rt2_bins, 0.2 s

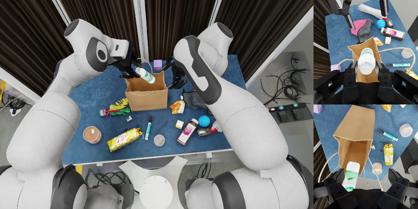R 485 -90 363, -3 54 -84, -98 -19 -8, 83. L 518 35 386, 0 -54 -84, -96 24 -15, 34. Camera 54 -29 1165, 36 -1 -93, -6 -100 -1

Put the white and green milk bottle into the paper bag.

0 103 113 95 114 122 153 6 128 122 129 150 113 82 255
